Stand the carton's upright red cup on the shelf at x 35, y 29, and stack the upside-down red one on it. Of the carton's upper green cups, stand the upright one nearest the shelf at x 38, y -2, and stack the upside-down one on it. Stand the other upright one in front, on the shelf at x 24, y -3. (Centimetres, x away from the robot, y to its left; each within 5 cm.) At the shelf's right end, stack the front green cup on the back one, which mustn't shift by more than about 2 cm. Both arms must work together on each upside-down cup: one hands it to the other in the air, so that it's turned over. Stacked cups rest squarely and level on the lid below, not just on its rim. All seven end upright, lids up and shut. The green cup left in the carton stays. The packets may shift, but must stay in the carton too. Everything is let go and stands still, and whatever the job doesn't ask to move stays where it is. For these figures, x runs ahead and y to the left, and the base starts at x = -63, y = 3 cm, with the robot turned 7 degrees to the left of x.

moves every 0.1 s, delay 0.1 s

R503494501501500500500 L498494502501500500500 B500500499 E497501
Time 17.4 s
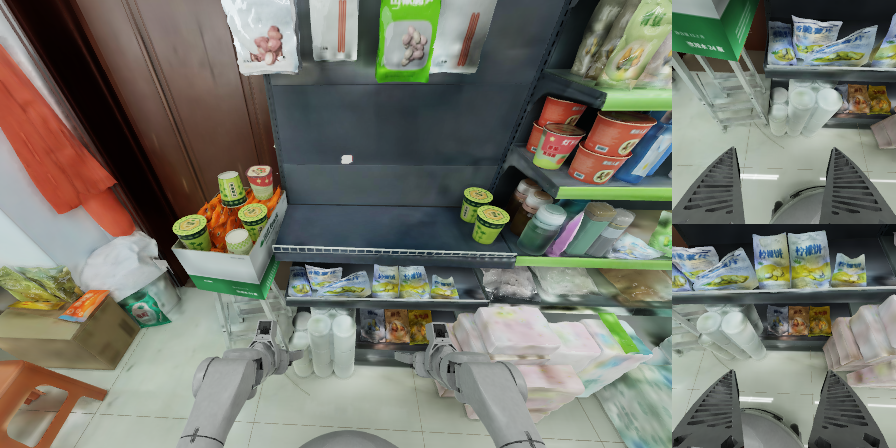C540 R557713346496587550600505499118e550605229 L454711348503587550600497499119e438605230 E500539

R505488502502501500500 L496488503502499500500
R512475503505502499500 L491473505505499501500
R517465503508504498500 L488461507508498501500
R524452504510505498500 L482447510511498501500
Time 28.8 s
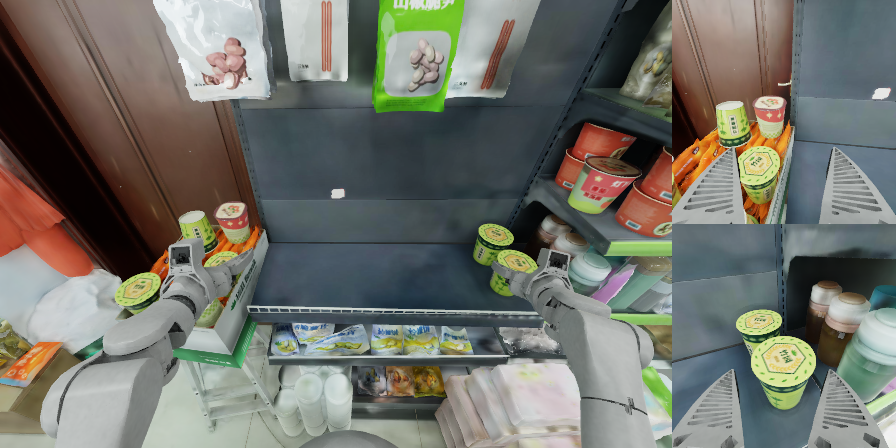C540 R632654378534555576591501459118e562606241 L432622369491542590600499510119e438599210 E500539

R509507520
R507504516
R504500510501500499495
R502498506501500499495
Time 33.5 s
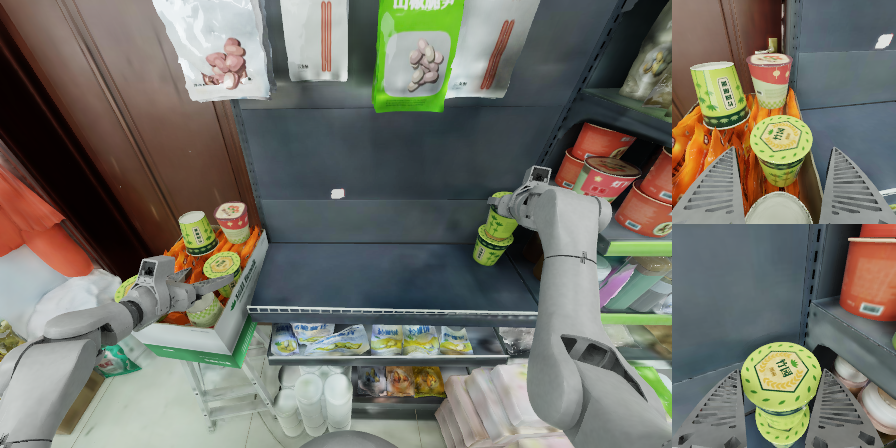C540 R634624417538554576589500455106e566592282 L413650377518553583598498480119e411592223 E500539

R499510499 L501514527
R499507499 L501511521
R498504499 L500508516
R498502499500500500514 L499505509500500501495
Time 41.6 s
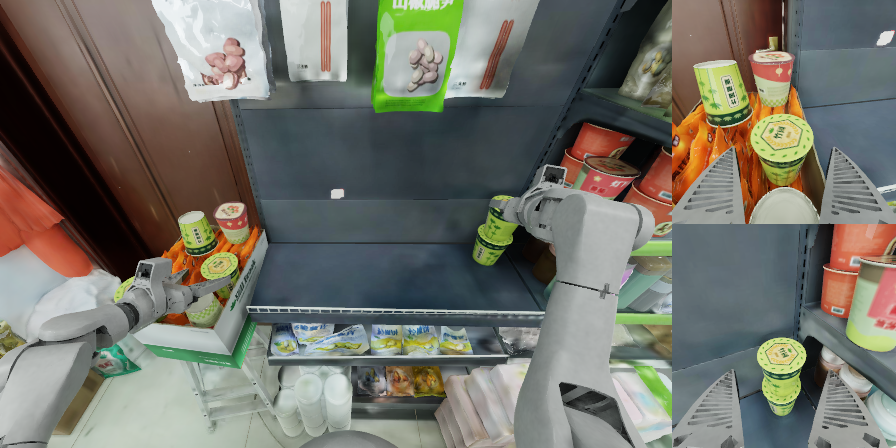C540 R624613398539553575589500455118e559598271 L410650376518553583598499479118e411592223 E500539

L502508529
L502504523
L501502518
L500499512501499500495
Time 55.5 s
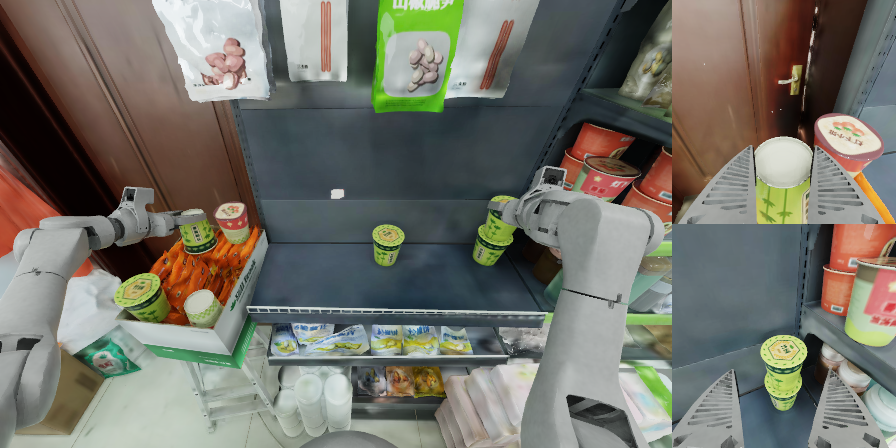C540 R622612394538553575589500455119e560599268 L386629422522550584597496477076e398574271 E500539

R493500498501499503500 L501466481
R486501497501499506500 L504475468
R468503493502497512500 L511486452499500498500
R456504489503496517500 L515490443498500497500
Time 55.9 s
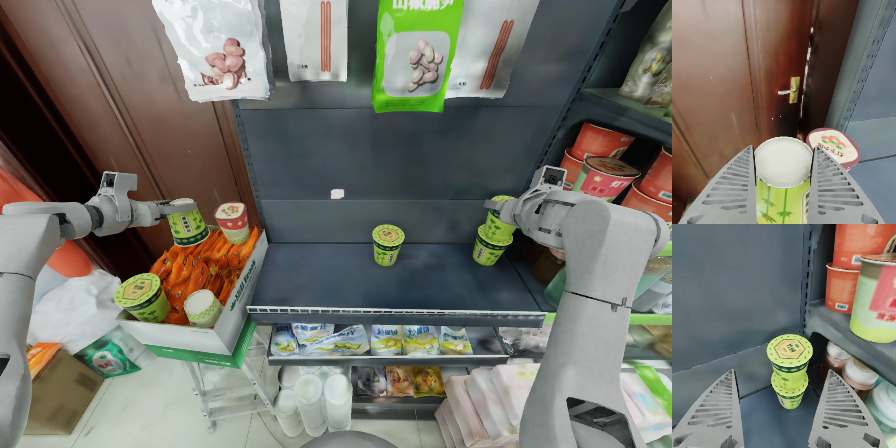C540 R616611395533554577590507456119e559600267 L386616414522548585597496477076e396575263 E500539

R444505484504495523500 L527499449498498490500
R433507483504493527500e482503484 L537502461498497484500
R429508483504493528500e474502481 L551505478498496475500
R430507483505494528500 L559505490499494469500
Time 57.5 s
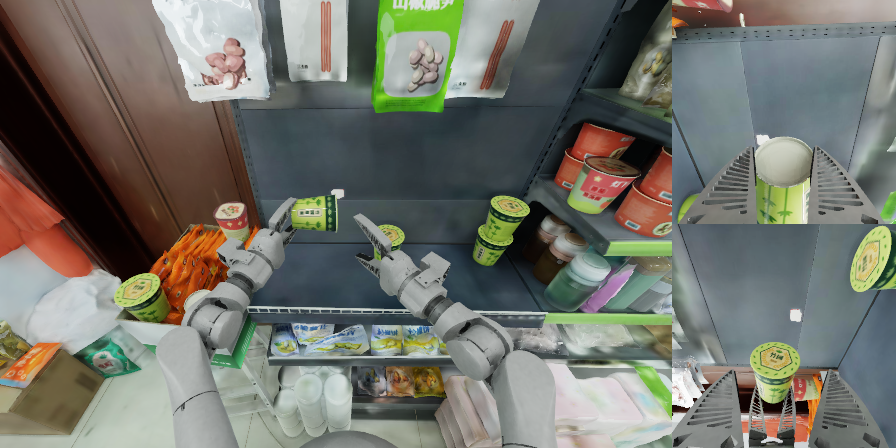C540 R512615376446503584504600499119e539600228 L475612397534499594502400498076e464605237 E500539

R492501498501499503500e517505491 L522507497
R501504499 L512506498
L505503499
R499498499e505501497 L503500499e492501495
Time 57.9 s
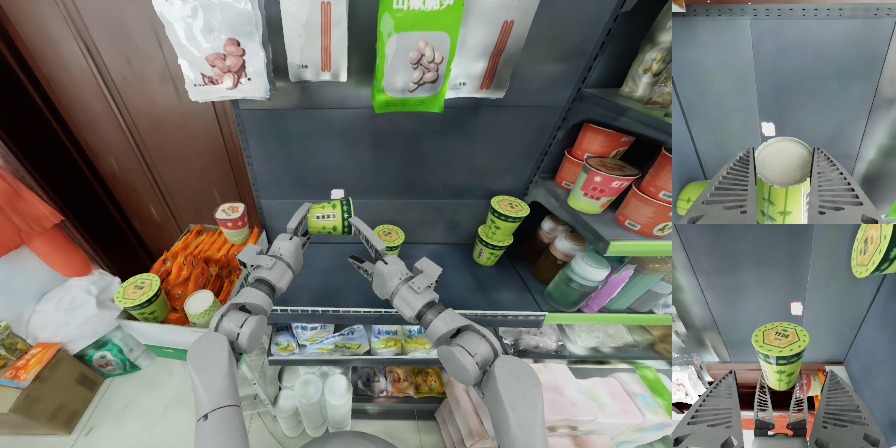C540 R509616375445500584500600500119e542601225 L483615397533500595500400500076e465604232 E500539

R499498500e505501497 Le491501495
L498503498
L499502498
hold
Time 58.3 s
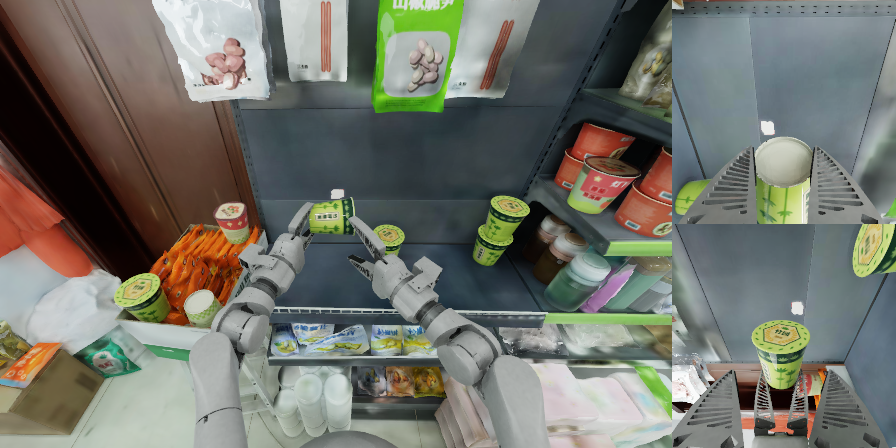C540 R509615375445500584500600500119e543602225 L484615397533500595500400500076e463604232 E500539

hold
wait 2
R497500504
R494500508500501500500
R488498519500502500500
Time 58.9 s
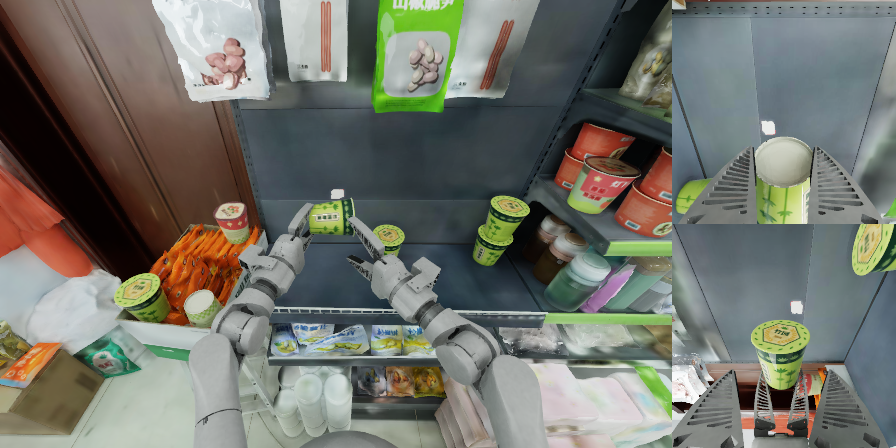C540 R508616376445500584500600500119e543602226 L484615396533500595499400500076e463604232 E500539

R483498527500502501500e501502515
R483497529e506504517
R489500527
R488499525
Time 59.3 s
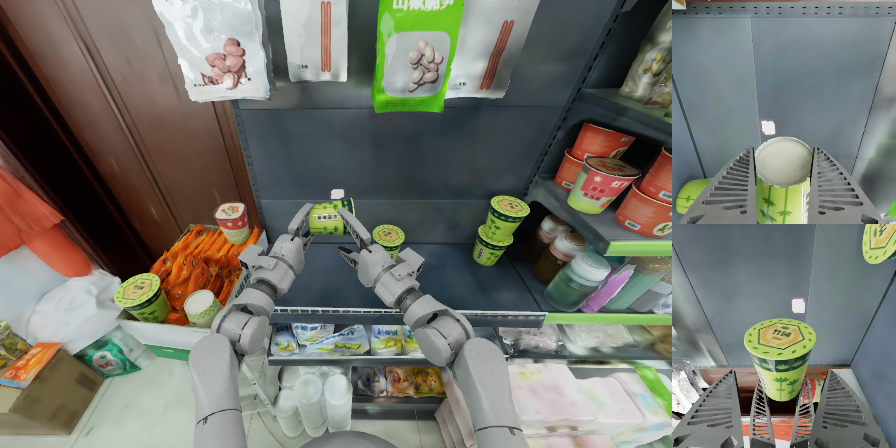C540 R502615385447499585498600500119e543602231 L484615396533500595499400500076e463604232 E500539

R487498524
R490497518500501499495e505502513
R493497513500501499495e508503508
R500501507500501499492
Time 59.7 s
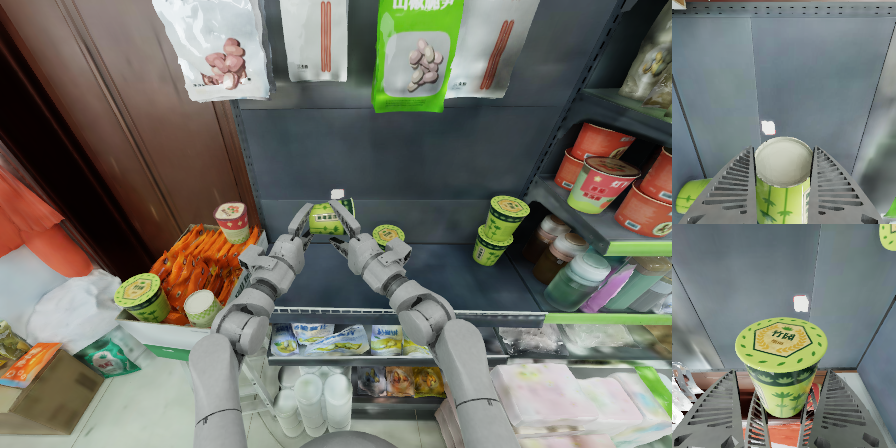C540 R497615393447500585499600500114e543602238 L484615396533500595499400500076e463604232 E500539

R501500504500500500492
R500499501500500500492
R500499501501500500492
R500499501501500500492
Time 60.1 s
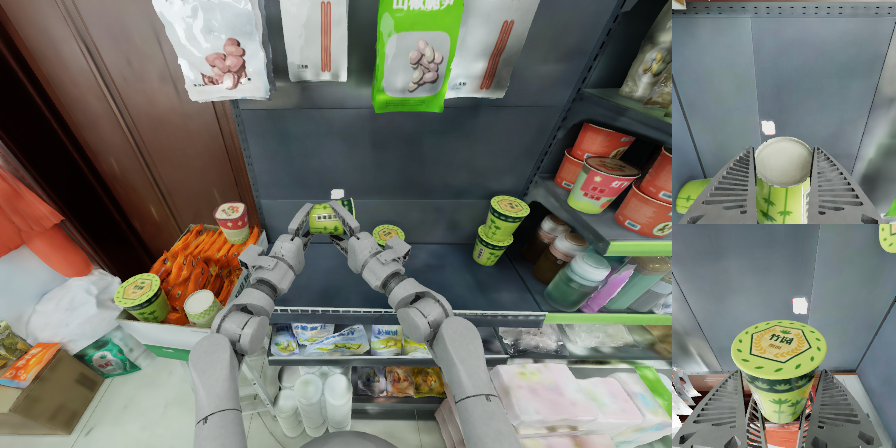C540 R497615394448500585498600500102e544603238 L484615396533500595499400500076e463604232 E500539

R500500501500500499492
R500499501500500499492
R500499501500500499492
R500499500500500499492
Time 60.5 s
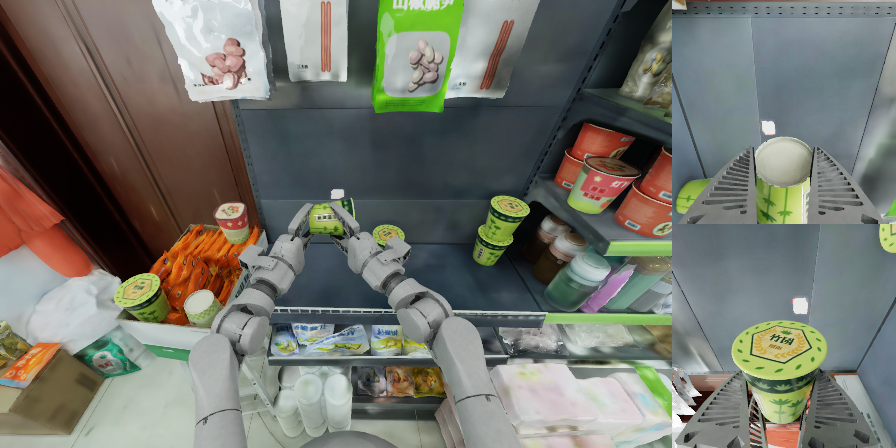C540 R497615394448499585498600500091e544603238 L484615396533500595499400500076e463604232 E500539

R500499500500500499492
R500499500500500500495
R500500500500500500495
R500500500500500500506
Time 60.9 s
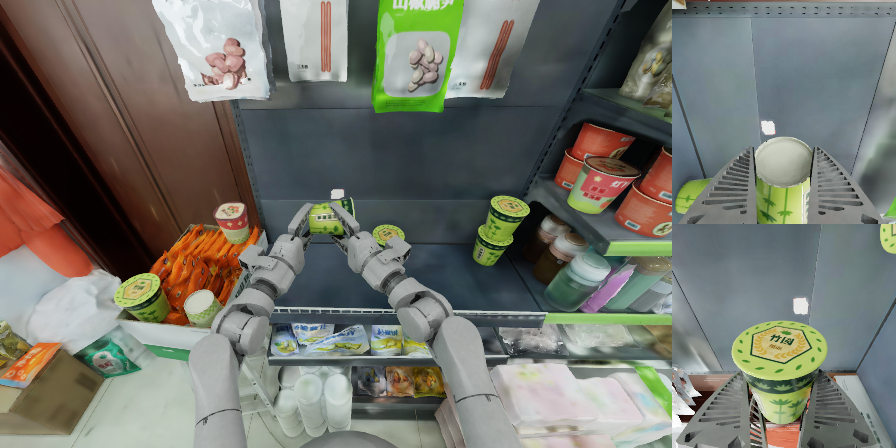C540 R497615394448500585499600500090e544603238 L484615396533500595499400500076e463604232 E500539

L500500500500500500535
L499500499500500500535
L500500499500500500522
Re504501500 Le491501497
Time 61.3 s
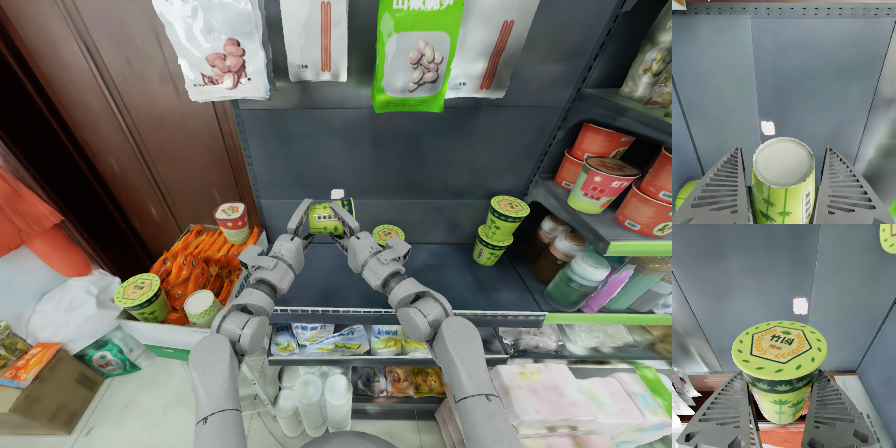C540 R497615394448500585499600499090e545603238 L484615396532500595499400500108e462604231 E500539

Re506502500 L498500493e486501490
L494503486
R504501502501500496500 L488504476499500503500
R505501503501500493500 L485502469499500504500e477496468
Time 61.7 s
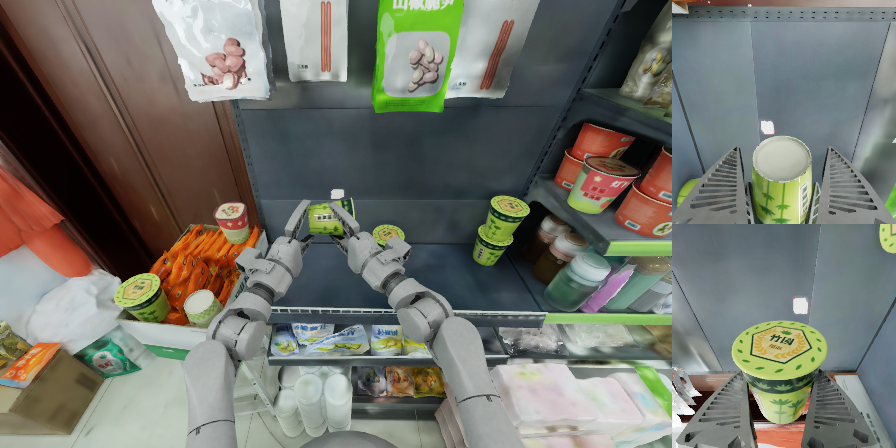C540 R498616393447500585500600499090e547603238 L482614392532500595500400500109e457604227 E500539

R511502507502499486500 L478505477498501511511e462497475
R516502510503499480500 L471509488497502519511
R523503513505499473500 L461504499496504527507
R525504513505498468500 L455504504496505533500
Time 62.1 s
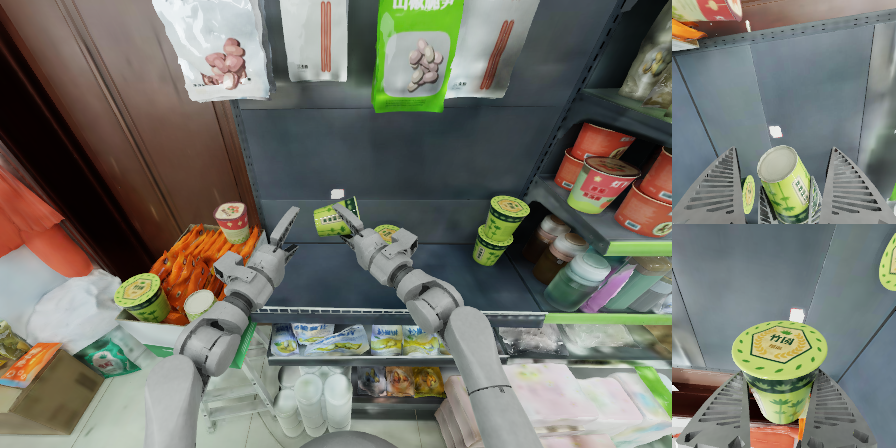C540 R503618396449510585522598501090e551604240 L472616386533508594518402502118e446603221 E500539

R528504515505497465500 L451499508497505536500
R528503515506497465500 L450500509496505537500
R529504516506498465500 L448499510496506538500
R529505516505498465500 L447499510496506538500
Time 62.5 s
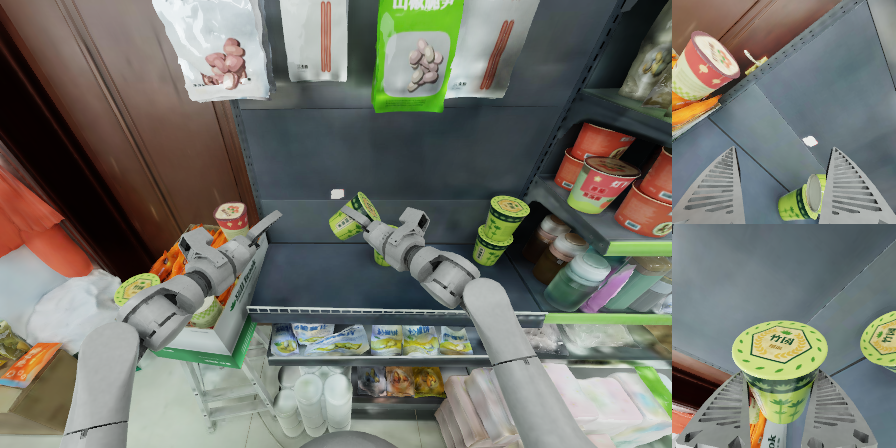C540 R514622401456529585564576507090e562605247 L453618389530529591562422504118e426600227 E500539

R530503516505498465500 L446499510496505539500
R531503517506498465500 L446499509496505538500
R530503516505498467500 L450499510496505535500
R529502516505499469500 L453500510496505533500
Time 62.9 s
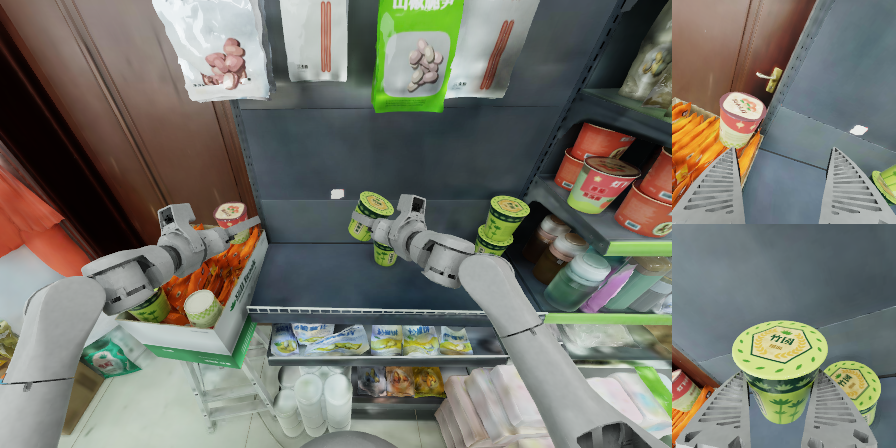C540 R527626407474544586594531513090e572603256 L430620393515548587595470501118e406590238 E500539

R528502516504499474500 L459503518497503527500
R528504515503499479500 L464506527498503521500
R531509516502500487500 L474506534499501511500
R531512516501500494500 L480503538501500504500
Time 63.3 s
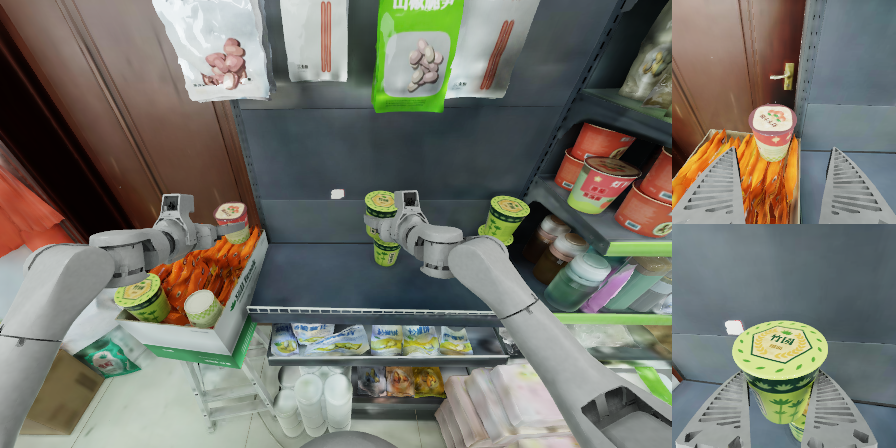C540 R536629412485547587599504515090e578601261 L418624400504554584600497497118e397582246 E500539

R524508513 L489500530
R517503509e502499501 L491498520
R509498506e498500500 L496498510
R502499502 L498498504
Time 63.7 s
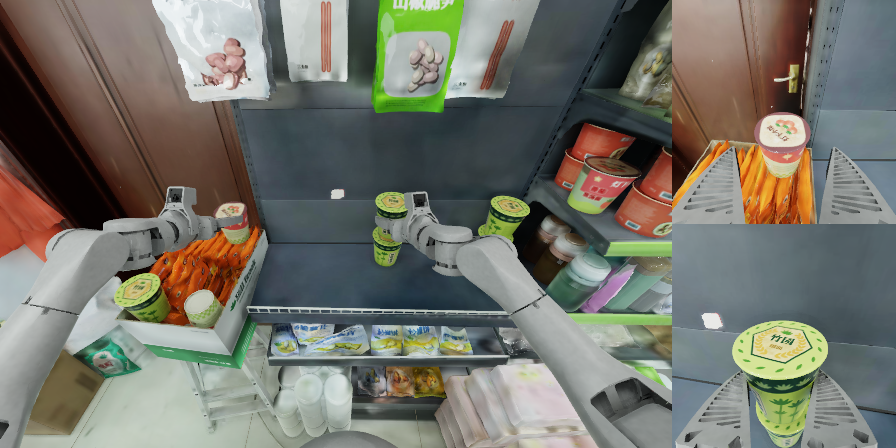C540 R544632416487547587599501515090e581600263 L414625410503553585600499497118e396579255 E500539

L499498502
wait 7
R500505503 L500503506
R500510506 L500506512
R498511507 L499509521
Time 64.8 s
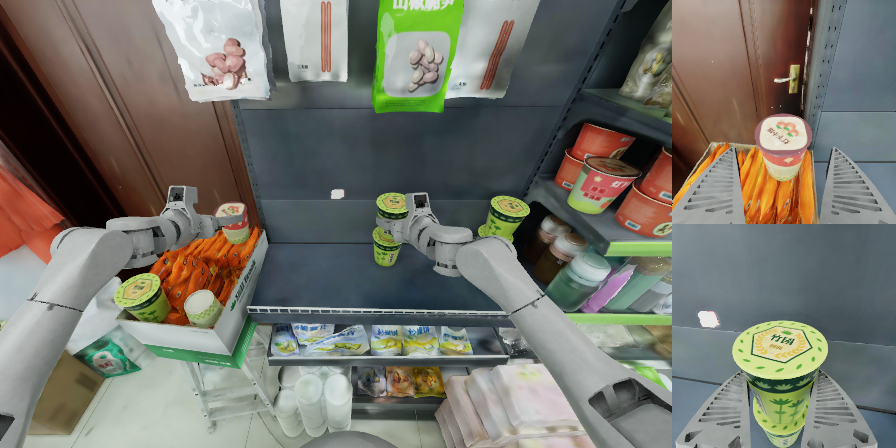C540 R545635416487548587599500514090e580600263 L414627412503553585600499497118e397579258 E500539

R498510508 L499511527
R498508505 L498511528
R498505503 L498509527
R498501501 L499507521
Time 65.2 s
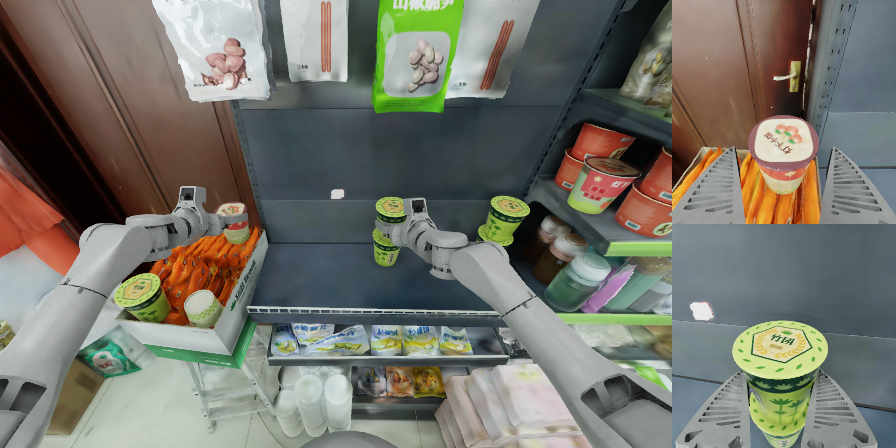C540 R545639418487547587599501514090e579600264 L414633422503553585600499497118e399578266 E500539

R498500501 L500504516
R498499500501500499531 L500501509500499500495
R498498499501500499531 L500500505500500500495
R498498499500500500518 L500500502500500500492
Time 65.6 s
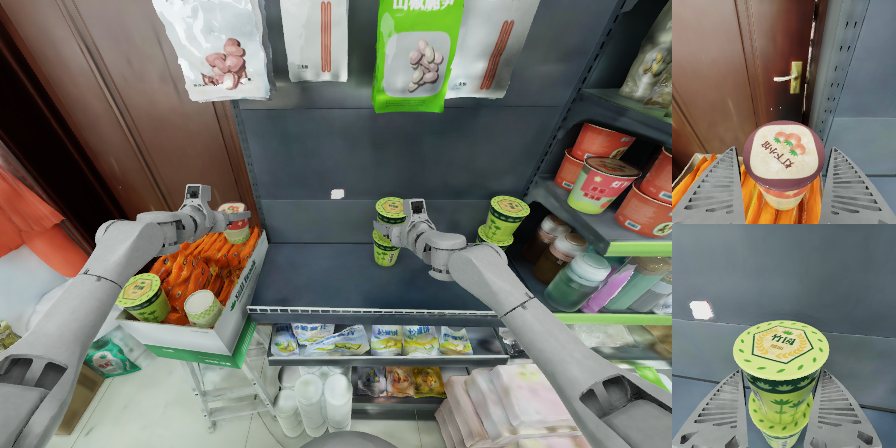C540 R545639418487547587599500514116e579600264 L414634426503553585600499497114e401578270 E500539

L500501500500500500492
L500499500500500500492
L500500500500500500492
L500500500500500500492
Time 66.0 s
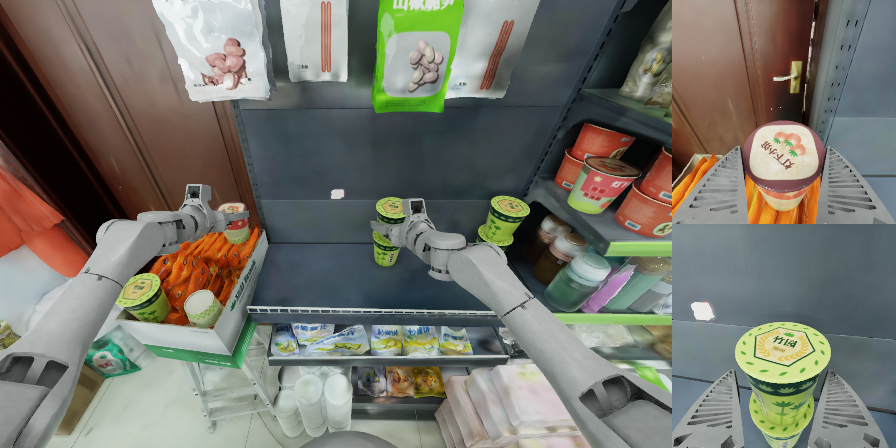C540 R544639418487547587599500514118e579600263 L414634427503553585600499497106e401578271 E500539

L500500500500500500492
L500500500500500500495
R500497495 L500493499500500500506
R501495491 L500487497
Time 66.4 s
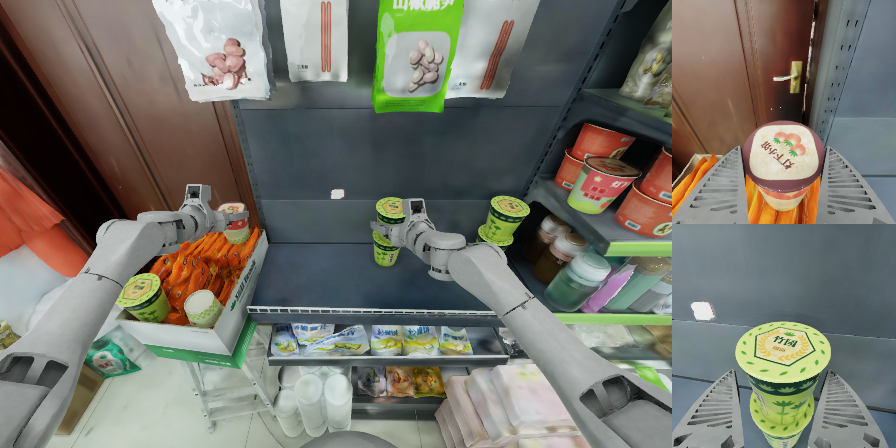C540 R544638418487547587599500514118e580600263 L414634426503553585600499497105e401578270 E500539

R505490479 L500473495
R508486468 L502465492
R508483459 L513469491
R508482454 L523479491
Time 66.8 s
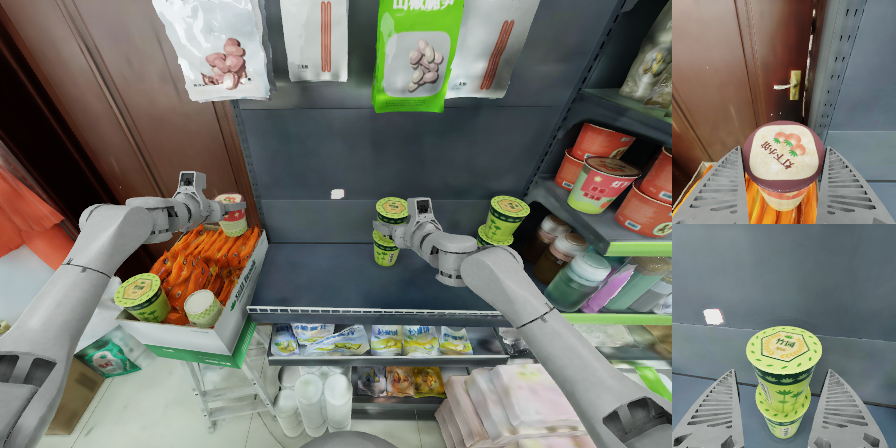C540 R545632409487546588599501514118e583601257 L415623425502552585600500497105e400577270 E500539

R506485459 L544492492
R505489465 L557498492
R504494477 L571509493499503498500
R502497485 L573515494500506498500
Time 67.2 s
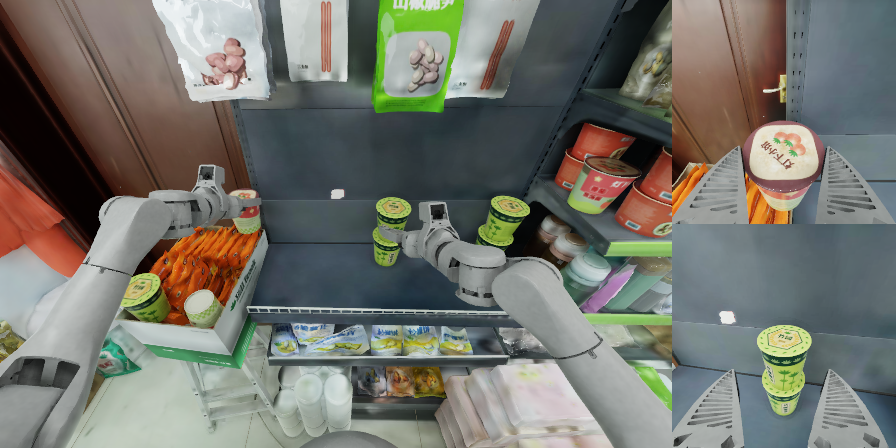C540 R547625395487546588599500514118e587602246 L432619422502553585600500497105e405582270 E500539

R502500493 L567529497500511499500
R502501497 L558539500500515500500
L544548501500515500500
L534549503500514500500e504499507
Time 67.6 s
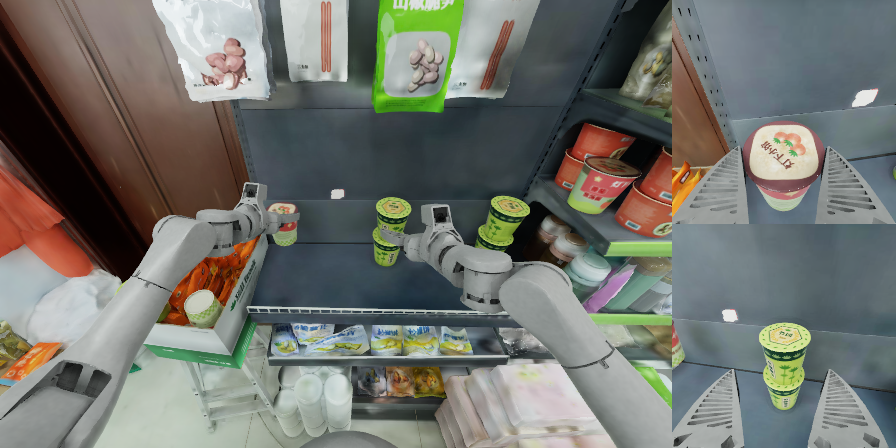C540 R548625392487547587599500514118e587602244 L459633420518553583598499479105e410585273 E500539

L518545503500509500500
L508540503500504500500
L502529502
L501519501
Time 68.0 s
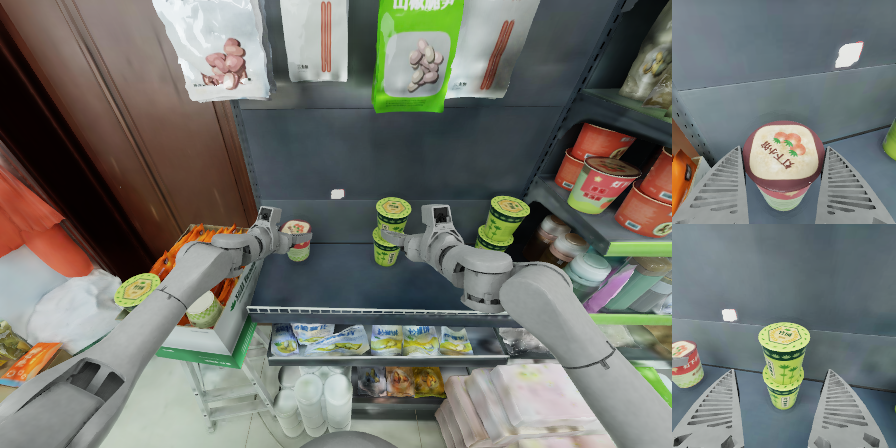C540 R548625392487547587599500514118e587602244 L466651420527554580595500468105e412585275 E500539

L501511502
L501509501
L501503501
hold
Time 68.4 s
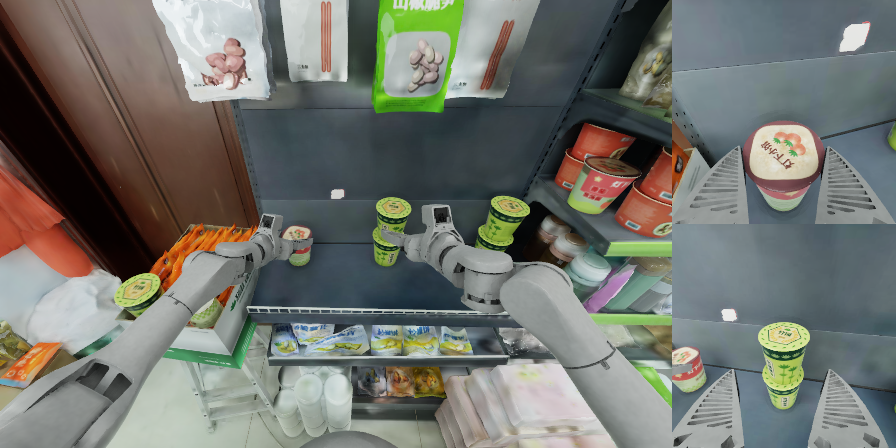C540 R548625392487547587599500514118e588602244 L466657420527554580595500468105e414586275 E500539

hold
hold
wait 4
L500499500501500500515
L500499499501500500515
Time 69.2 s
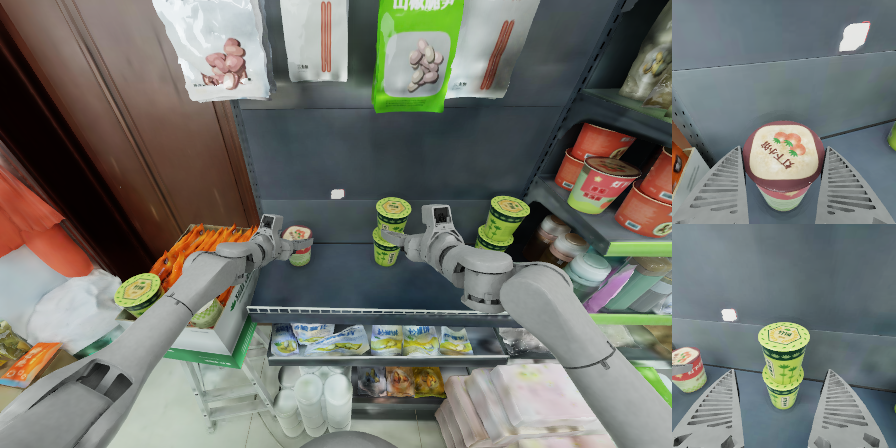C540 R548625392487547587599500514118e588602244 L467656421527553580595500468107e414586275 E500539

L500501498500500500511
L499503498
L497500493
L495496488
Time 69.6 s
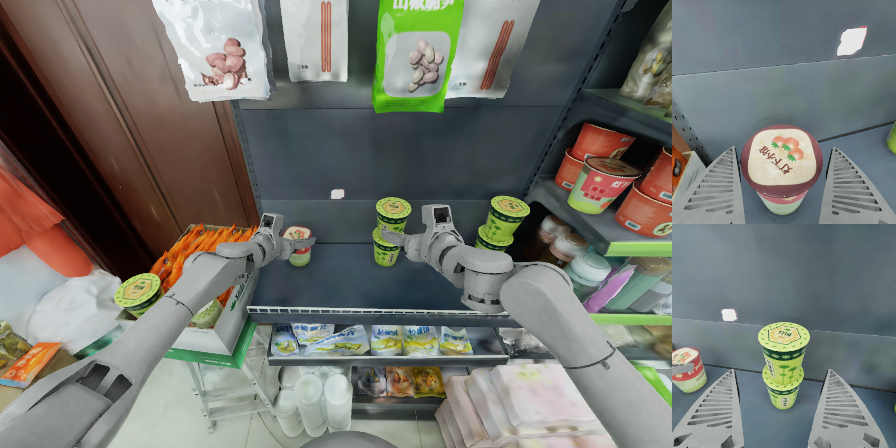C540 R548625392487547587599500514118e588602244 L467655420528552581595500468118e412586273 E500539

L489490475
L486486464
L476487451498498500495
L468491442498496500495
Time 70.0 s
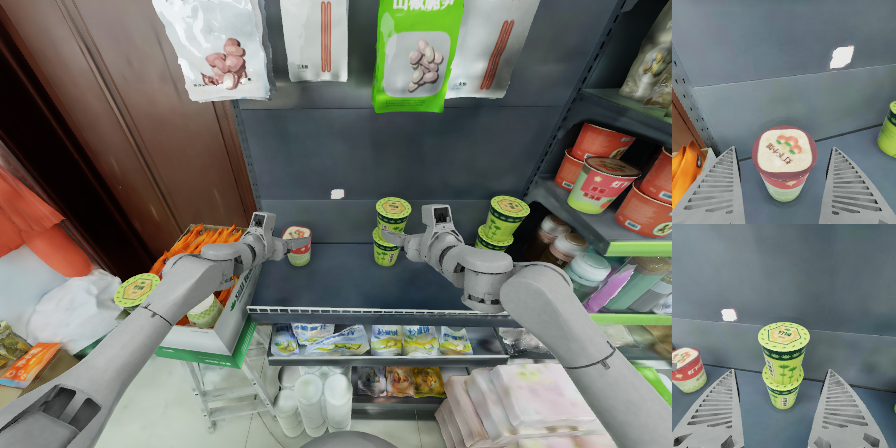C540 R548625392487547587599500514118e588602244 L463647412527551582595499469118e407586265 E500539

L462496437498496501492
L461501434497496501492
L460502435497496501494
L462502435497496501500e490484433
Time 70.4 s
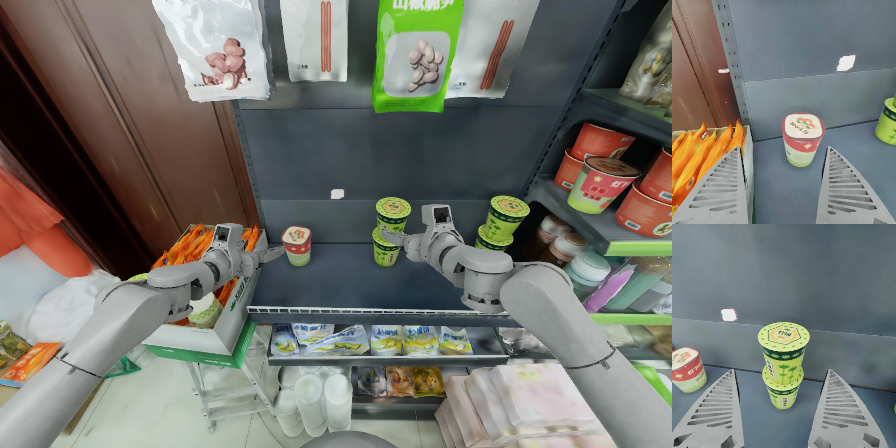C540 R548625392487547587599500514118e588602244 L443639389521551584597500476106e397581239 E500539

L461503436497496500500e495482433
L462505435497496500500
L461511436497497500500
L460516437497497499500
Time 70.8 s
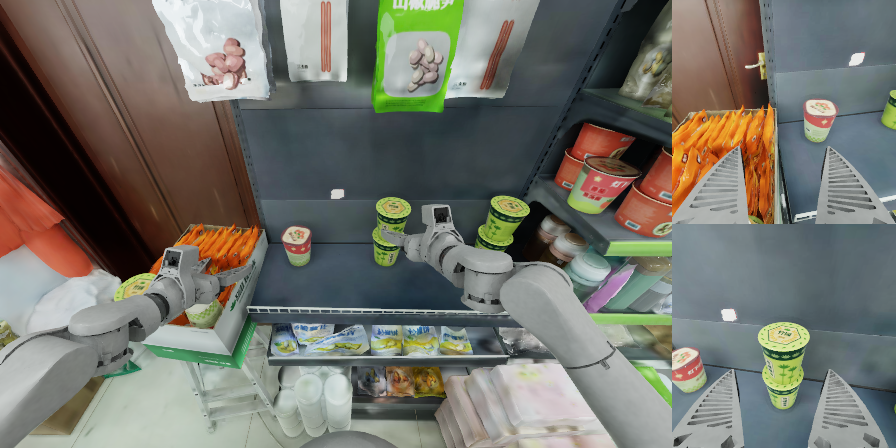C540 R548625392487547587599500514118e588602244 L428636370516551585598501481106e394574218 E500539

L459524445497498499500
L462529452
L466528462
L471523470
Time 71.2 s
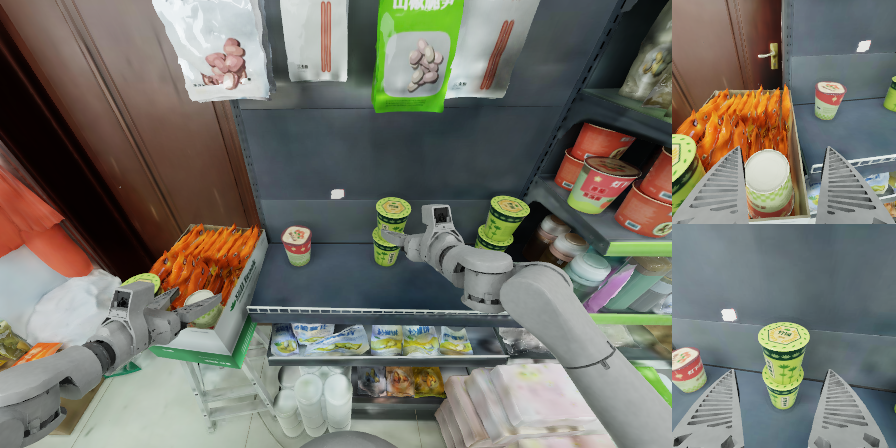C540 R548625392487547587599500514118e588602244 L411645350515552584599500483106e395565201 E500539

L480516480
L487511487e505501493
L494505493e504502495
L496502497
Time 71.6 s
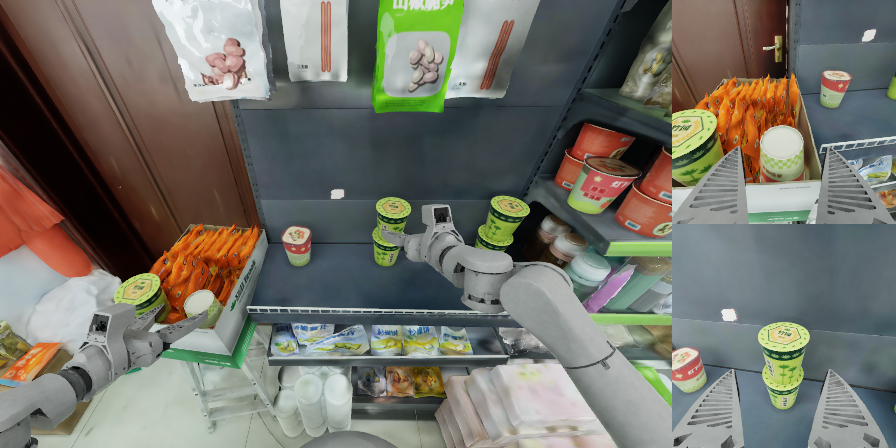C540 R548625392487547587599500514118e588602244 L406649345515553584599499483106e397564197 E500539

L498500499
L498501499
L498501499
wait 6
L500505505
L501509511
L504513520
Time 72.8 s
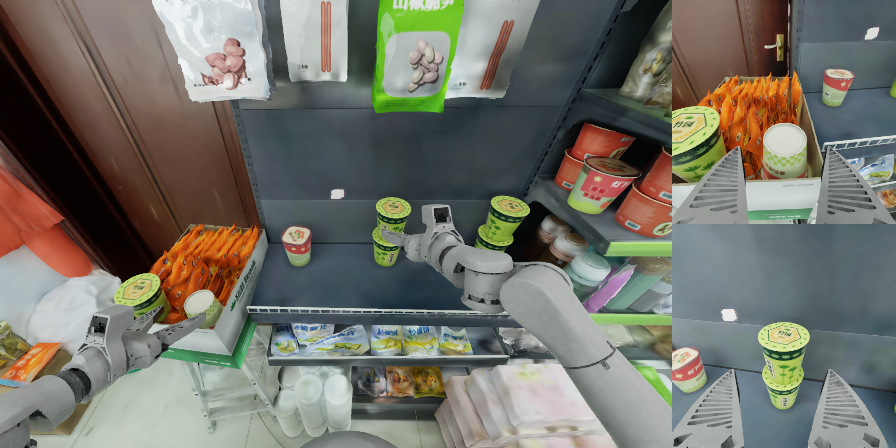C540 R548625392487547587599500514118e588602244 L405650346514553584599499483106e397565198 E500539

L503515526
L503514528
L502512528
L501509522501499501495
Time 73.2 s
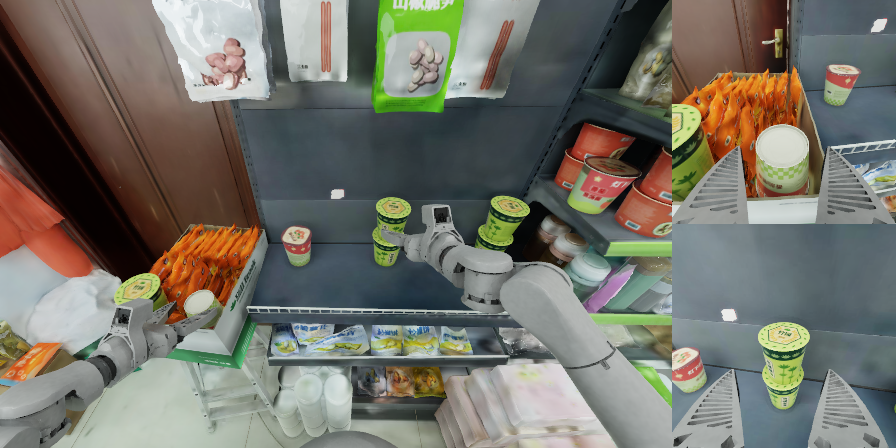C540 R548625392487547587599500514118e588602244 L407658356515553583599499483106e396571207 E500539

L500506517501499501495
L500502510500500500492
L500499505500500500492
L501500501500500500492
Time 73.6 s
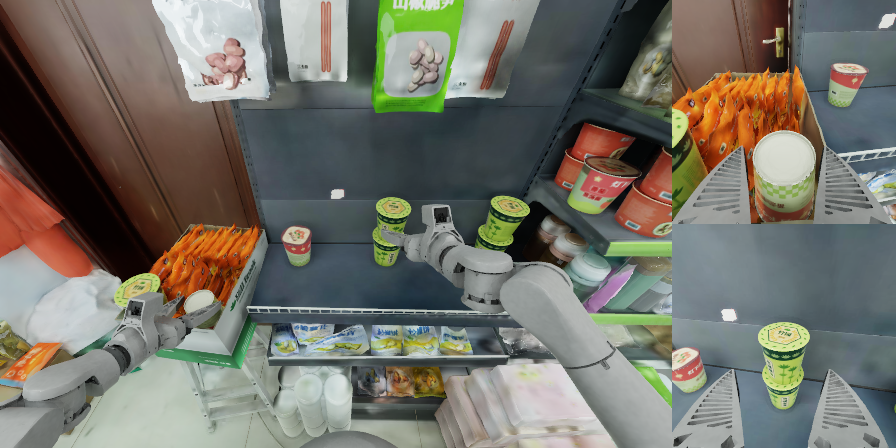C540 R548625392487547587599500514118e588602244 L407659360514553584599500484096e397574211 E500539

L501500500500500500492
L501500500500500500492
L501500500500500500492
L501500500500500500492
